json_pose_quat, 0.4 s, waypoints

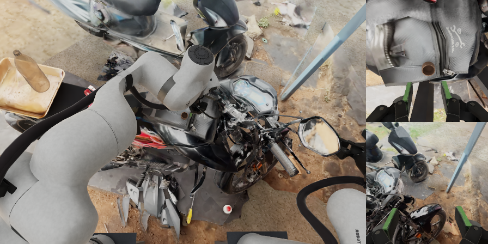R 349 -513 1219, 86 -2 -51, -1 -100 4, 91. L 494 -30 1064, 3 9 -100, -36 -93 -10, 50. Camera 72 1 1928, 40 -3 -92, -1 -100 2
{"right": {"position": [0.349, -0.513, 1.219], "rotation": [0.017, 0.869, 0.007, 0.494], "gripper": 0.091}, "left": {"position": [0.494, -0.030, 1.064], "rotation": [0.049, -0.981, 0.186, -0.007], "gripper": 0.050}}

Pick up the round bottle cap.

{"left": {"position": [0.501, -0.033, 1.017], "rotation": [0.049, -0.980, 0.185, -0.046], "gripper": 0.049}}
